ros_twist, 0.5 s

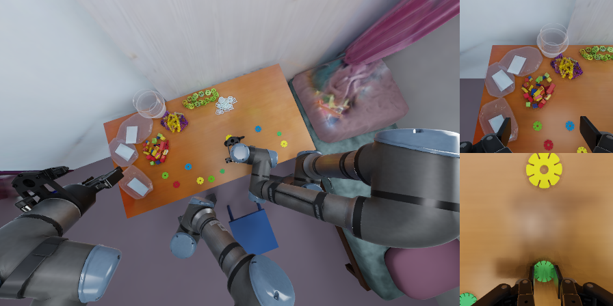R 290 -66 16, 0 0 -100, 0 -100 0, 28. L 369 369 422, 48 1 -88, 1 -100 -1, 88. Camera 249 -14 890, 9 -3 -100, -35 -94 -1

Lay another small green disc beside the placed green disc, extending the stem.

right_twist: {linear: {x: 0.001, y: 0.000, z: 0.020}, angular: {x: 0.00, y: 0.00, z: 0.00}}
right_gripper: {position: 0.043}
left_twist: {linear: {x: 0.000, y: 0.000, z: 0.000}, angular: {x: 0.00, y: 0.00, z: 0.00}}
left_gripper: {position: 0.088}
